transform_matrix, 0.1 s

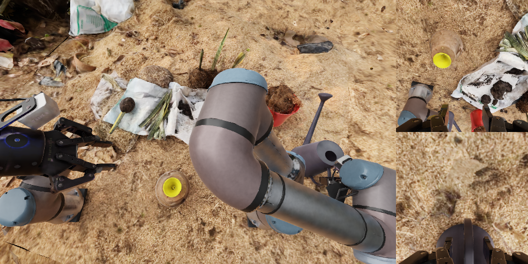R 119 -675 124, 22 -1 -98, 3 100 0, 46. L 128 49 441, 17 -53 -83, 95 31 0, 48. Camera 46 -163 788, 38 2 -93, 2 -100 -1
right matrix: -0.975 0.030 0.219 0.119 0.029 1.000 -0.009 -0.675 -0.219 -0.002 -0.976 0.124; gripper: 0.046
left matrix: -0.253 0.952 0.172 0.128 0.790 0.306 -0.531 0.049 -0.558 0.002 -0.830 0.441; gripper: 0.048

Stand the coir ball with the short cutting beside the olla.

right matrix: -0.975 0.030 0.218 0.111 0.028 1.000 -0.011 -0.675 -0.219 -0.004 -0.976 0.176
